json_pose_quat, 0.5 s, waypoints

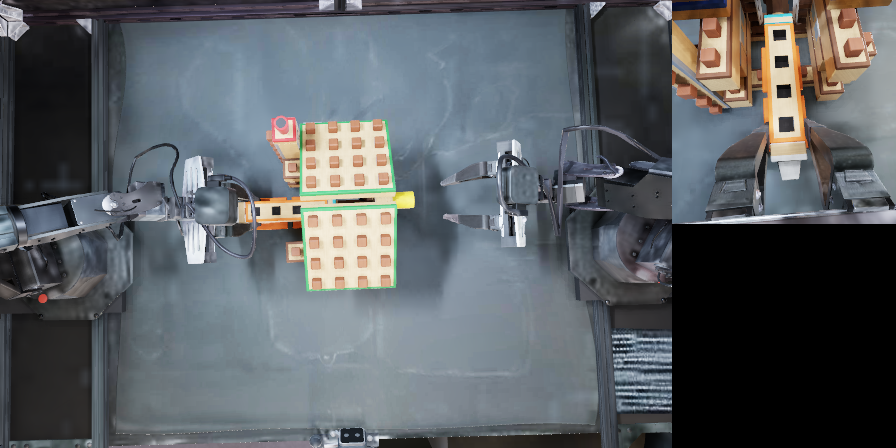R 74 -156 105, 1 86 -51, -100 0 -1, 43. L 65 149 90, 0 -72 -69, -100 -1 0, 31. Camera -8 15 856, 7 1 -100, -3 -100 -1
{"right": {"position": [0.074, -0.156, 0.105], "rotation": [0.353, -0.614, 0.614, 0.348], "gripper": 0.043}, "left": {"position": [0.065, 0.149, 0.090], "rotation": [0.278, 0.652, -0.647, 0.279], "gripper": 0.031}}

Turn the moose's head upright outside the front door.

{"right": {"rotation": [0.352, -0.615, 0.614, 0.348], "gripper": 0.044}, "left": {"position": [0.065, 0.140, 0.091], "rotation": [0.279, 0.651, -0.647, 0.281], "gripper": 0.000}}
